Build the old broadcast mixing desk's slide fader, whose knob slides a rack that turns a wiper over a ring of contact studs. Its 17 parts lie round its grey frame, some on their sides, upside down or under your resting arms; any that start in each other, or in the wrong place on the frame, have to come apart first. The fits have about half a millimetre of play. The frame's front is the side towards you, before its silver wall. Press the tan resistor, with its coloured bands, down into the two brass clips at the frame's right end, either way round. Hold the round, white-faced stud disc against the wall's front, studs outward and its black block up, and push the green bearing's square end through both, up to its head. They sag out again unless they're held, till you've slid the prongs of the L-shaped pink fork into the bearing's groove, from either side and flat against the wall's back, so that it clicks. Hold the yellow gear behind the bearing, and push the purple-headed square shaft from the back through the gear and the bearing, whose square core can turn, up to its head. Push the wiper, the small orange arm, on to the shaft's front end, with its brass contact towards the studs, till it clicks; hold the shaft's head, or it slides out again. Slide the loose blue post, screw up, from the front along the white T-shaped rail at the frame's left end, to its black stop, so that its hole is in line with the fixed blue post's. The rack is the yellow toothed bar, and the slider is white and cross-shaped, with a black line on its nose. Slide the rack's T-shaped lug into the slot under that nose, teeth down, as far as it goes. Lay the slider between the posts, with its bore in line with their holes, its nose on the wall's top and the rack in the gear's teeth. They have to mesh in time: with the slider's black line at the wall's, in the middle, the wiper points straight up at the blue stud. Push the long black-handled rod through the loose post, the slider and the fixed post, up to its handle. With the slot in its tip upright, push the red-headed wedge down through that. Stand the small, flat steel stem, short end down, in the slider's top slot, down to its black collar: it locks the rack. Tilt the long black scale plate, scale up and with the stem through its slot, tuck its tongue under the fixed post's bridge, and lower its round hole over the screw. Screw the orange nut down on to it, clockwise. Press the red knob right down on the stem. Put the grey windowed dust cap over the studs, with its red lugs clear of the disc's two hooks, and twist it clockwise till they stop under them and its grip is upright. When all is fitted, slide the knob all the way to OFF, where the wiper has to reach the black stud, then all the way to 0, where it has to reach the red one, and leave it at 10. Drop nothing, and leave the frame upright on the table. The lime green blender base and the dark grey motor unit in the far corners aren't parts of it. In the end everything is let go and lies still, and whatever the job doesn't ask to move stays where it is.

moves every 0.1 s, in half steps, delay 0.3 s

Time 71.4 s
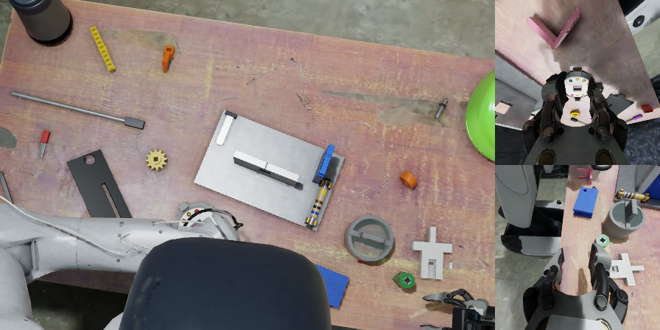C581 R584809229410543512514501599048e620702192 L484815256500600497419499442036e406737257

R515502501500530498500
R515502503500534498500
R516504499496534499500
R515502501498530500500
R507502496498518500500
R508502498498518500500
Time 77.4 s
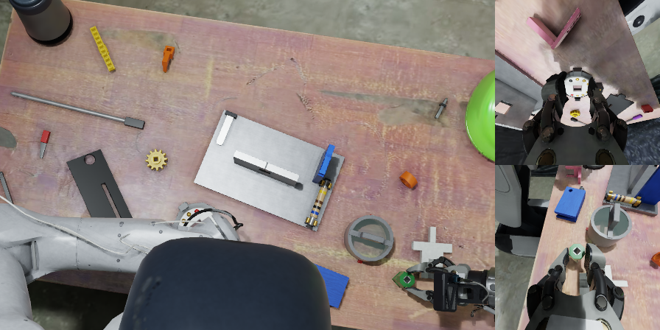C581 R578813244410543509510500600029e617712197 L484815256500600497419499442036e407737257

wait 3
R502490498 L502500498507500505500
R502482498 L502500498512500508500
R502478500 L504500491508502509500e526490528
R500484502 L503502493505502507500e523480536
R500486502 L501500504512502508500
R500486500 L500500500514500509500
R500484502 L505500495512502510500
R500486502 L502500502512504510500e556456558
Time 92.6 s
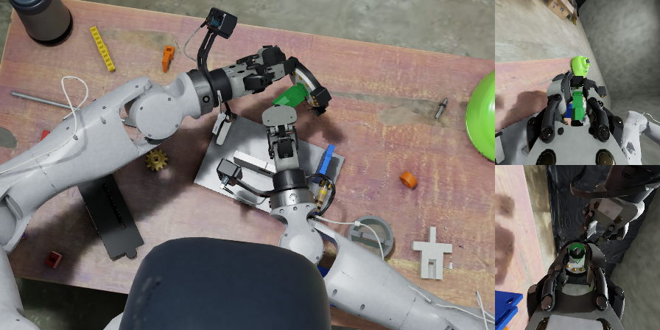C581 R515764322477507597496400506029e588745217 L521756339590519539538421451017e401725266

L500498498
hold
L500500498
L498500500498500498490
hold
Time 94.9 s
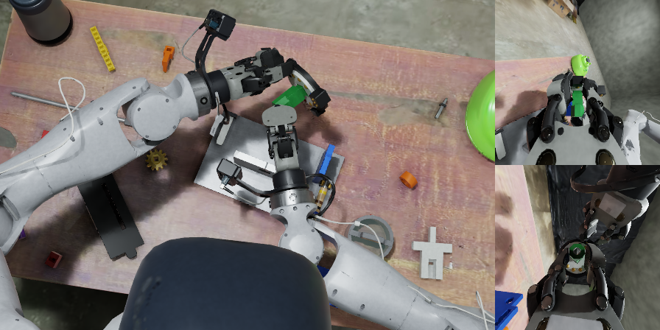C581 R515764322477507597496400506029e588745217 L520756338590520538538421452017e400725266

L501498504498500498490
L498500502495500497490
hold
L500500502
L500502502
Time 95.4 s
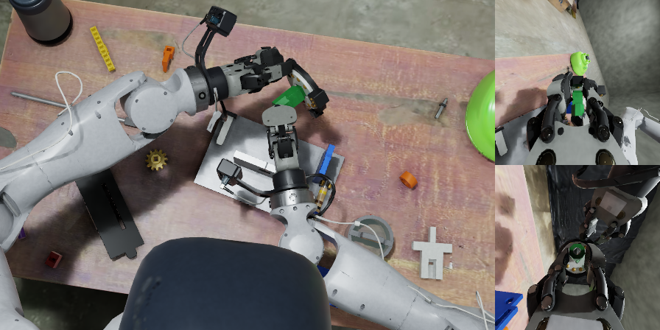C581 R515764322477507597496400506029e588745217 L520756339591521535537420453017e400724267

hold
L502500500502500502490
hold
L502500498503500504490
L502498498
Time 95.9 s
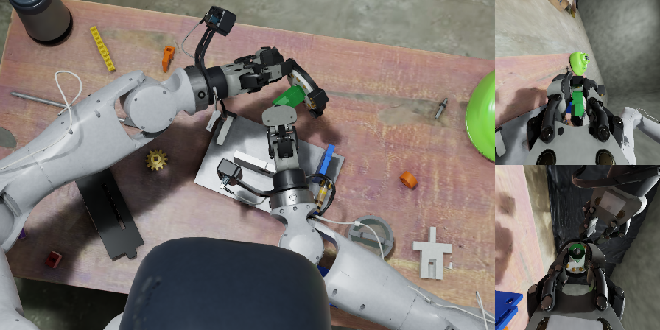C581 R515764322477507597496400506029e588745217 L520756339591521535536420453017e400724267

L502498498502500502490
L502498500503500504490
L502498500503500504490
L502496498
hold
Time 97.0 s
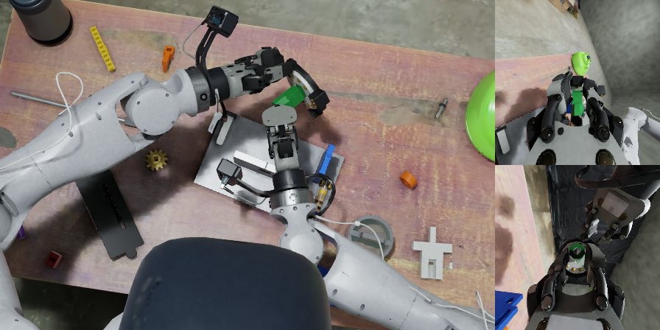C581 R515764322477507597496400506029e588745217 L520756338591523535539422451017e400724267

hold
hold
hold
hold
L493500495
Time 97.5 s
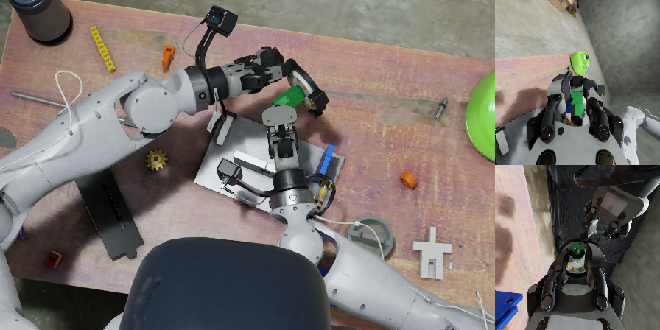C581 R515764322477507597496400506029e588745217 L520756338591522535537421451017e400724267

L488500490
L485500487
L486500489
L490500492
L493500493498500498490
L490500492
L490498492
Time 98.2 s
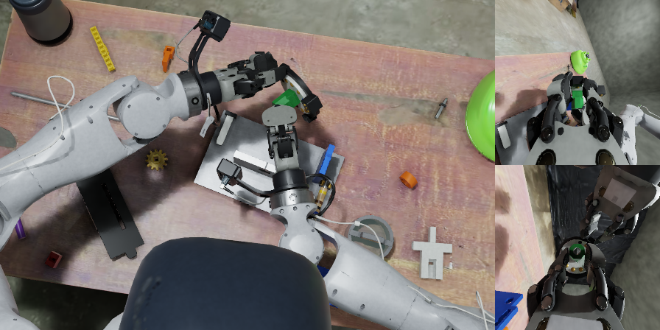C581 R515764322477507597496400506029e588745217 L517756336591522535537421451017e396723265

L495498495
L495498495
L493500493
L495500495
hold
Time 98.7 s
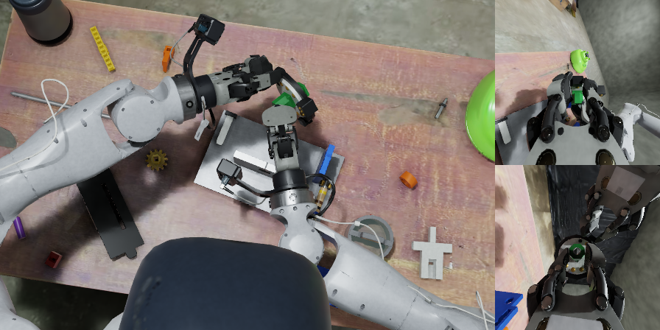C581 R515764322477507597496400506029e588745217 L515756334591522534537420452017e394723264

hold
hold
L500498500500500500514
L500498500500500500508
L500500500500500500505
hold
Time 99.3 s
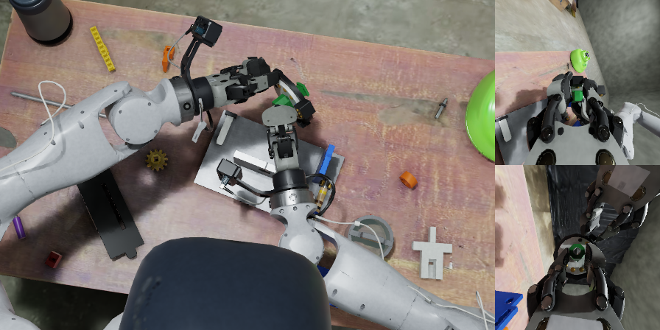C581 R515764322477507597496400506029e588745217 L514756334591521534537420452019e393723263

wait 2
L487500494
L476496491
L480498494
L484498493
L484498491
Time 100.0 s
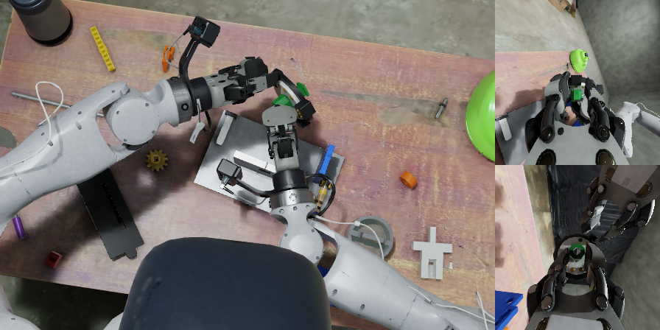C581 R515764322477507597496400506029e588745217 L512755333591521535537420452025e392722263

L482498493
L486498493
L489498494
L489500494
L489500494
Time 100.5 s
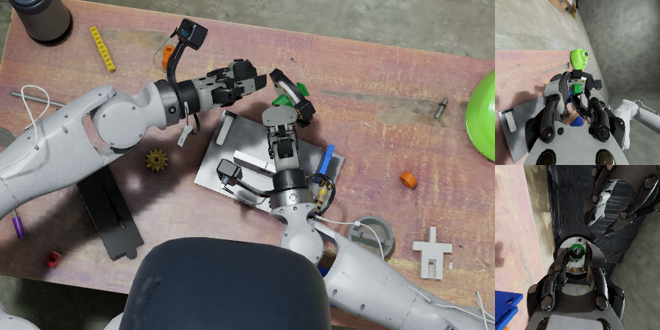C581 R515764322477507597496400506029e588745217 L508754332591521535537420452025e388721261

L489500494
L493500495
L497500496
hold
hold
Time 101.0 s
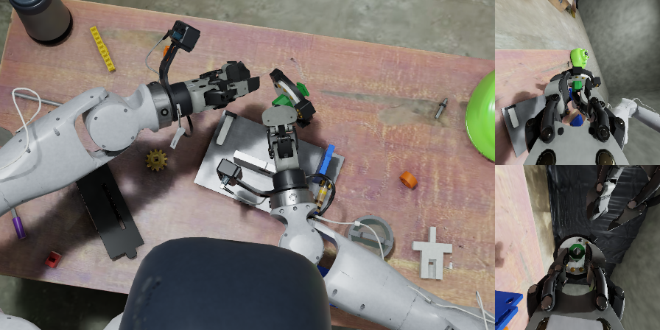C581 R515764322477507597496400506029e589745217 L505753331591521535537420452025e386720259

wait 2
R518498509 L499512486504506507500
R538496519 L501522473505512513500
R559488529 L503528465506514519500
R566484534 L505528462508516521500
R563486532 L505522464507516517500
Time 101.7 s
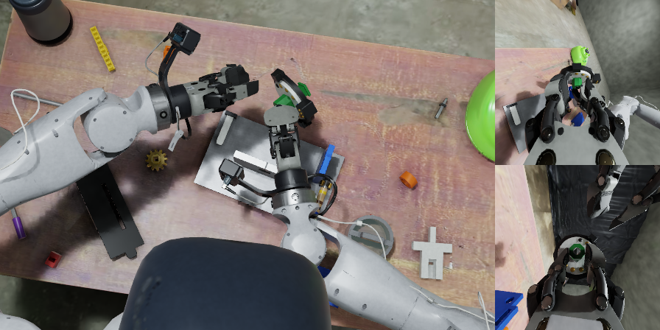C581 R518765323476507597497400507029e591744217 L505756328592525531538423449025e385719259

R563486532 L502522469505516517500
R566488534 L502526467506516519500
R572486537 L504526467507516517500
R548488525 L504516479504510511500
R548488525 L503518473505512515500
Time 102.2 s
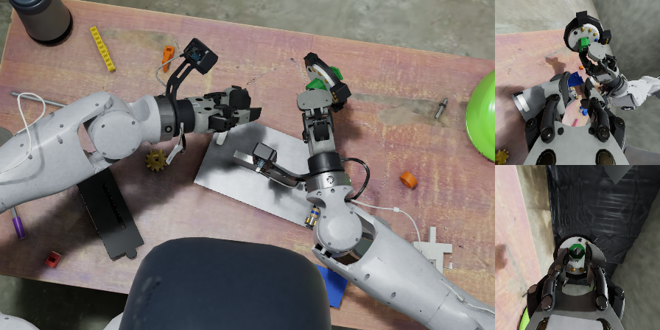C581 R533763331476507597497400507029e598738216 L506763318590539520543433439025e385717261

R554488528 L504528458508520521500
R556488526 L506522466507516515500e507504503
R539488521 L505526464508516519500e509506504
R530492517 L505536452509522525500
R523490512 L509538443509526527500
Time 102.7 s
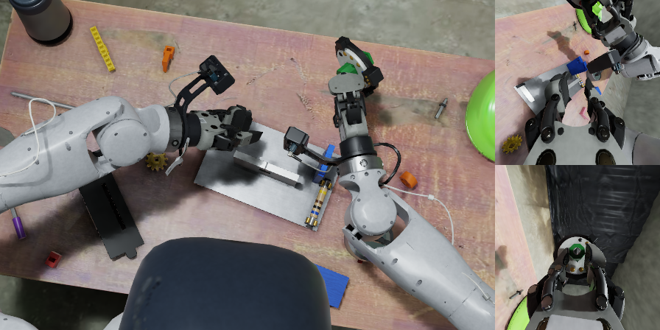C581 R546761337477507597496400506029e603733216 L507769309585551510543443430025e386715263

R509494506 L508536446511526526500
R501494504 L508536446511526526500
R501494504 L508538446509524527500
R498494502 L508538446509526527500
R498496502 L507538444510526529500
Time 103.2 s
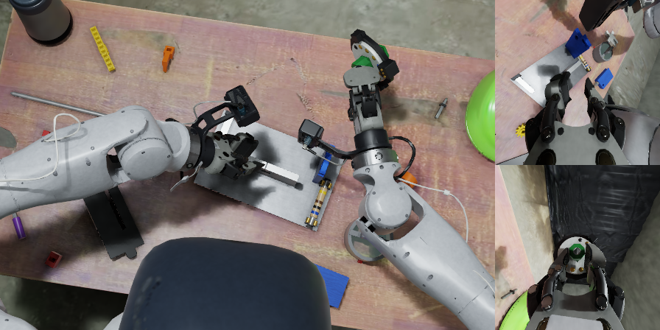C581 R550761339477507597496400506029e604732215 L508780296571570499539460417025e391716266

R500496502 L508538446512526528500e542514518
R500496502 L509536443511526526500e546516517
R500496502 L507538444509524527500
R498496502 L507538444509526527500
R498496502 L508538447509526527500
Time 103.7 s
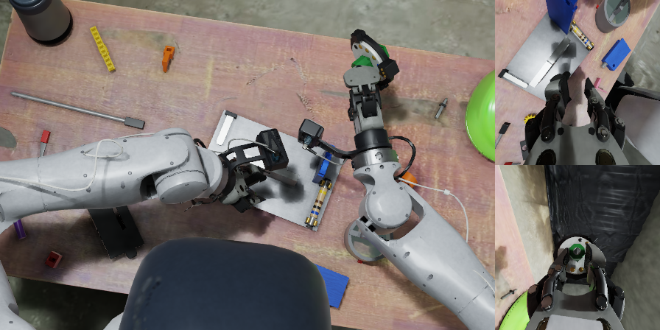C581 R550760339477507597496400506029e604732215 L508791281549587492527477407025e401717272

R500496502 L506540448509526527500
R500496502 L504540448510526529500
R500496502 L504540448512526528500
R498496502 L506536450511526526500e578512503
R500496502 L503532455509522523500
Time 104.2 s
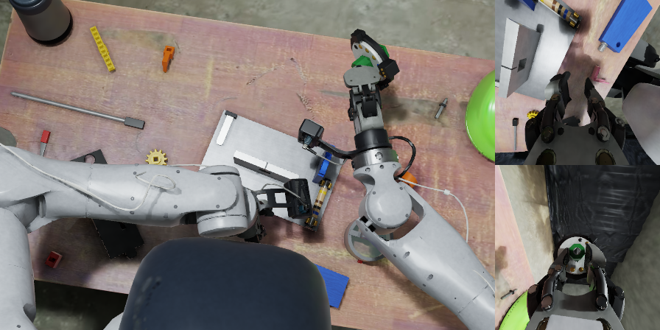C581 R550760339477507597496400506029e604731215 L509801268526596491511488401025e415720276

R500496502 L504526467505514515500
R500496502 L503522473505512513500
L502520479507512513500e554484506
L502516479504510511500e551478508
L500512492506508509500
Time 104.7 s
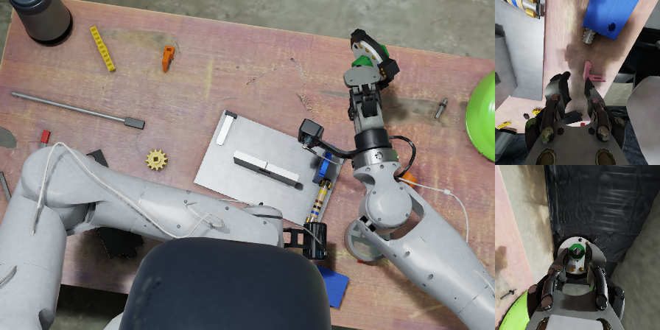C581 R550760339477507597496400506029e604731216 L509810256504600496493496400025e433722277

L501510494505506507500
L501508494503506505500
L501506494503504504500e528480507
L500508492503504505500e532474508
L500508498503506505500
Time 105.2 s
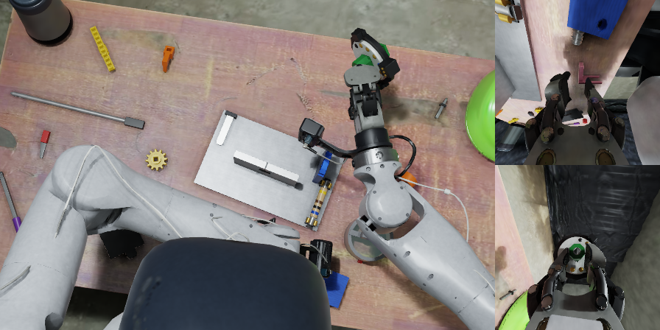C581 R550760339477507597496400506029e604731216 L509813252496600498487498401025e442720277

L501508496503506505500
L500504498
Le511490502
Le507490505
L501500506
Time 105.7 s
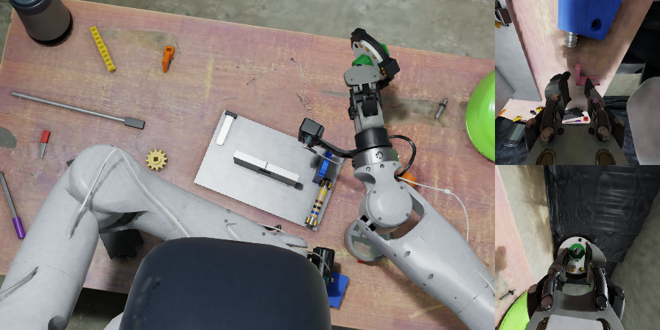C581 R550760339477507597496400506029e604731216 L509814249492600500483499401025e447717277

L501500504
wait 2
L498516502
L498528502
L496522501
L498520498
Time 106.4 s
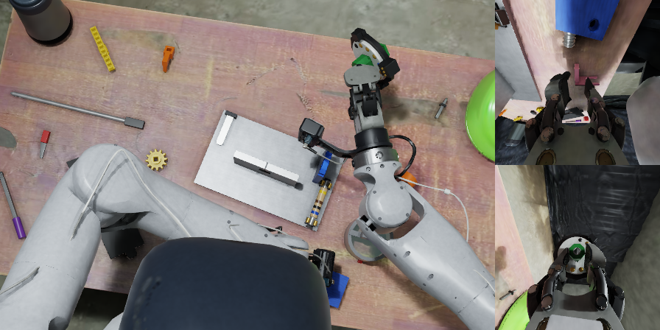C581 R550760339477507597496400506029e604731216 L509816250492600500483499401025e449717277

L500522500e510498498
L498520498e510498498
L497514505502502500500
L499510504
L498512500
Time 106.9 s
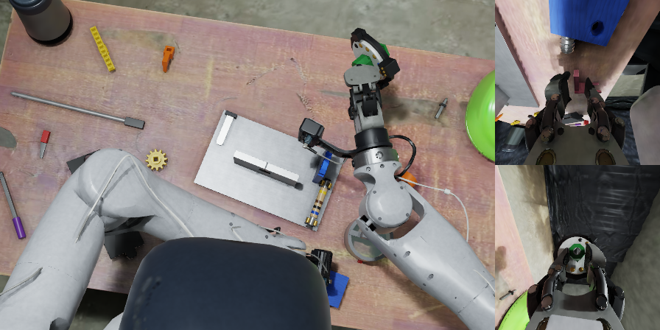C581 R550760339477507597496400506029e604731216 L509821249492600500483498401025e450718276

L498514500
L498514498
L500510500
L500506500
hold
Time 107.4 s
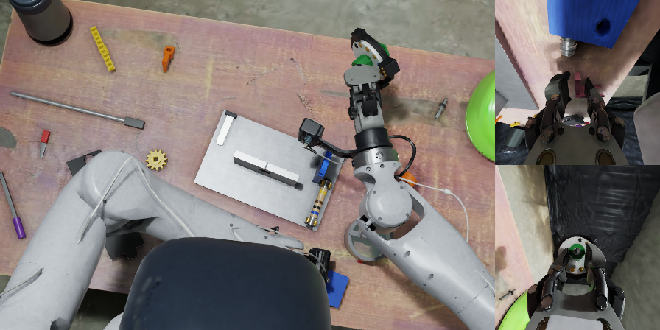C581 R550760339477507597496400506029e604731216 L508824250492600501483499401025e450719275

L500502498500502500476
L500502500500502500476
L502500500500500500488
L502500500500500500491
L500500500500500500491
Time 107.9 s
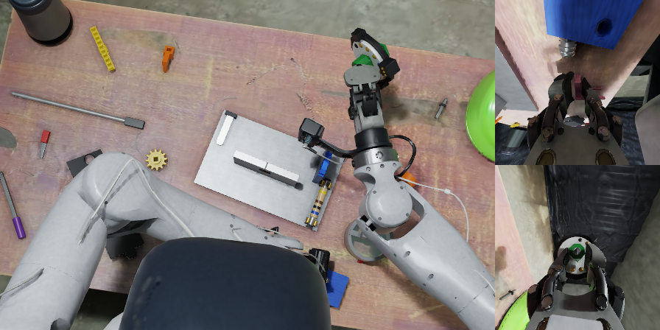C581 R550760339477507597496400506029e604731216 L508825250492600500482499402010e450719275

L500500500500500500491
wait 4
L500478500
L500456500
L501438516502492500491
L498434529502486498491
L501456524502490498491
L499456525502490500491
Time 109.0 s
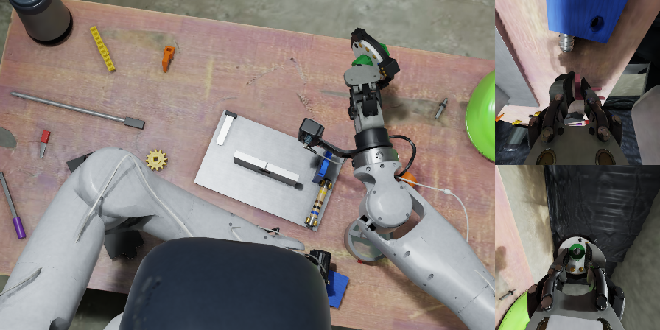C581 R550760339477507597496400506029e604731216 L508817250491600500484499401010e449716277

L495442527500486500491e486454523
L499432537502482498491e483442526
L501456528504490497491
L499456525502490498491
L493442528500484498491
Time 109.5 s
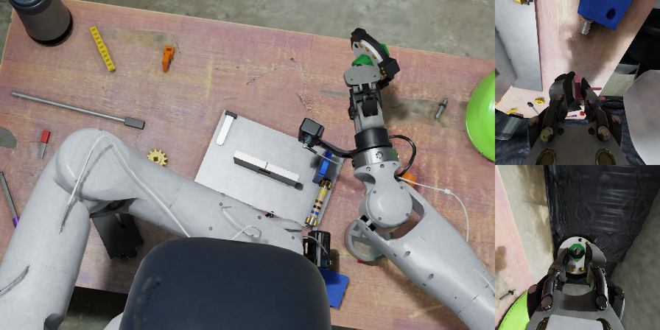C581 R550760339477507597496400506029e604731216 L507803257492600499497499400010e444707282

L498432539502482498491e481442518
L499452527502488500491e496446513
R492502491500498498490 L500452531504490499491
R484504483499496496490 L496442529502486498491
R481508477497496495490 L497432537504482497491
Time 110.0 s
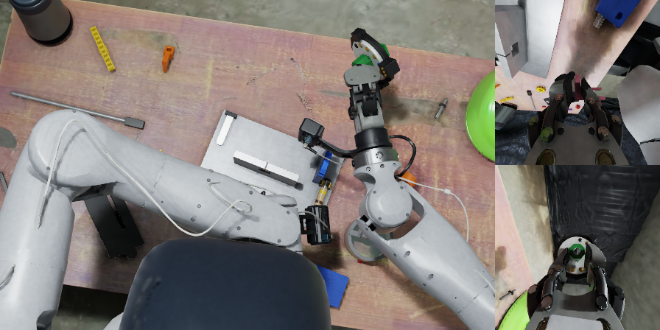C581 R550760339477507597496400506029e604731216 L506792262493600498508499400010e440698286

R488510482495498497490 L499452527502488498491e493448505
R480510473495494493490 L500456531502486498491e493444505
R472512463492492489490 L492448544504480499491
R464514454492490489490 L494440550504476499491
R480508471497494495490 L498462529502486500491
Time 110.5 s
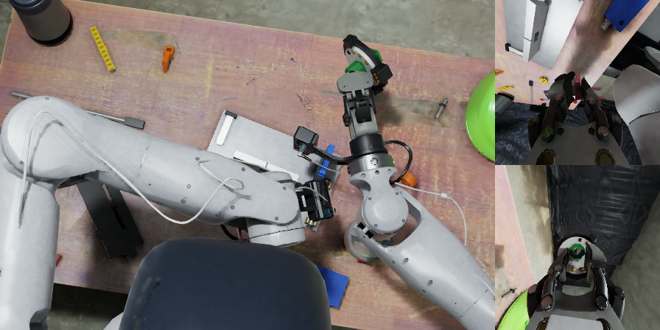C581 R546760335474510596491401508029e605731214 L505778270495600498521499402010e436687288

R477512466495492493490 L498476531502484498491e492464500
R464516452489488486490 L494476540502476498491e487460498
R452518440489486486490 L491470557506474499491
R453514440491486485490 L492480553502474498491
R453516440489486486490 L494486550502474498491
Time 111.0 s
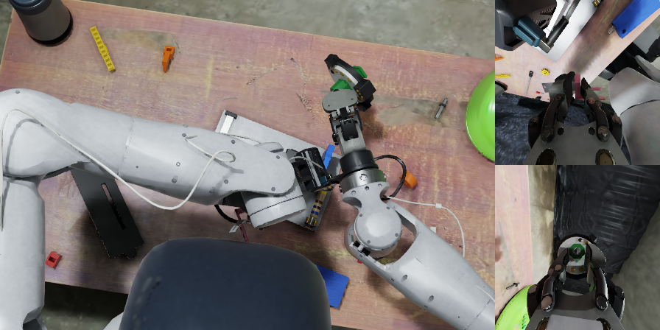C581 R538763325467519592481403513029e607728212 L504768279496600499539500408010e432679288

R453514440489486486490 L492490551502474498491e489484498
R473508465495492493490 L495494527500484500491e498480498
R473508465495492493490 L492506534502484500491
R464514452491490485490 L496516540502478498491
R452514440489486486490 L491522547502474500491
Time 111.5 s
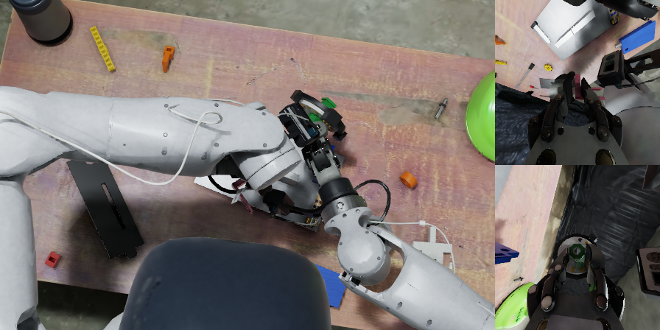C581 R526765313459530586468407518029e609727210 L502765291498600499557500418010e429676288

R468508463493492493490 L493514528500484500491
R471514465495492495490 L493520528500484500491
R464526454492490489490 L494528540502478498491e500512502
R454532442489488488490 L491532547502474498491
R455536448492488489490 L489532547500474500491
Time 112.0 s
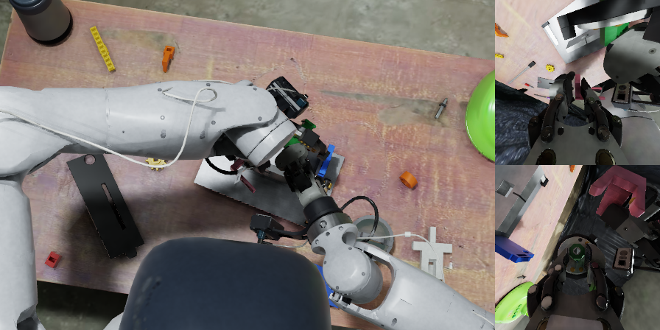C581 R519768304456540581458412520029e608728210 L501769299499600500569501427010e428678288

R458546451490488490490 L490534545500474500491
R462554454490490490490 L492534544500474498491
R466558460492490491490e476530494 L494546540500476498491
R468566460493490493490e476530492 L496558542504478499491
R464572454489492494490 L494562544504480499491
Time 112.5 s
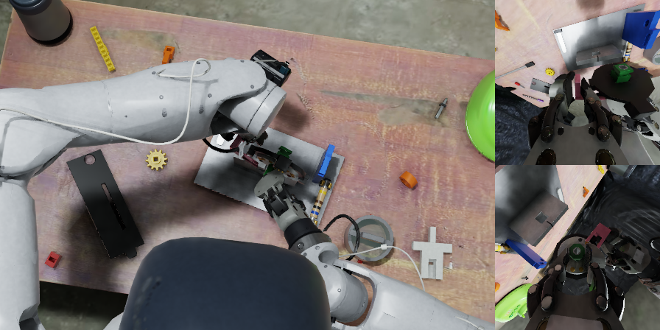C581 R509779291454551573445420522029e605732211 L498778311501600500584499446010e429684288

R467574456489492496490 L495564538504486499491
R478570470495494495484 L497570515500492500491
R488568478495496495500 L500572502
R500500500500500500500 L500500500
R500500500500500500500 L500500500
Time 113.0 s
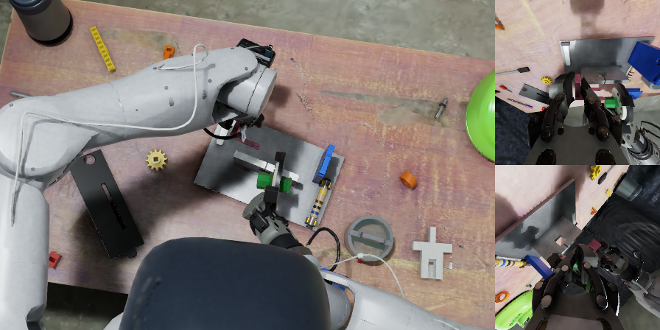C581 R502794284453557567439424522000e600738211 L498793320502600501591499459010e432693288

R498506500 L504506509
R501516496 L498512498
R504508499
R504506499
R504506499
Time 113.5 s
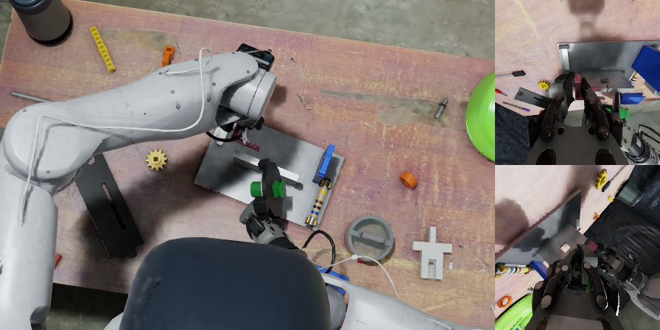C581 R501797283452557566439424522000e599739211 L497797320501600501591499460010e433697287

R504506499
R504506499 L487486507
R504506499 L474474511498498500491
R502504500 L451488522496494501491
L440508526496494501491
L443516521496494501491
L450532516496494503491
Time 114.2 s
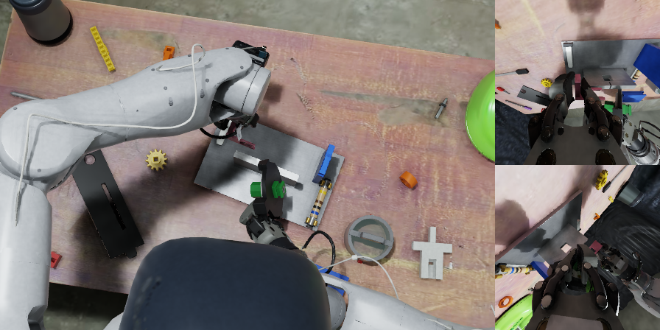C581 R501797283452558566439424522000e599739211 L493794322501600500592498460010e430696287

L450546516496494503491
L446554517496494503491
L463534511
L465534511496496501491
L460546516
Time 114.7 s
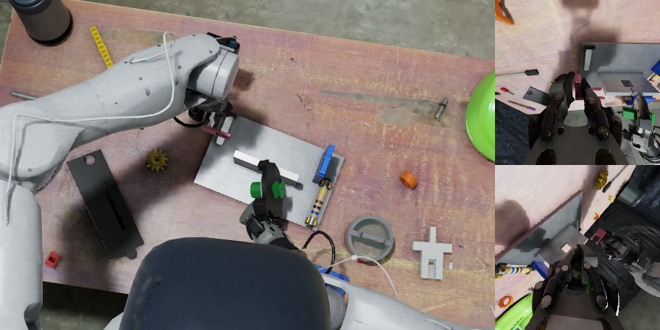C581 R501797283452558566439424522000e598739211 L480803327500600497594498465010e426699286

L450554516496494503491
L467536509e502532489
L474528505e502528491
L481528506496496499491
L475528507
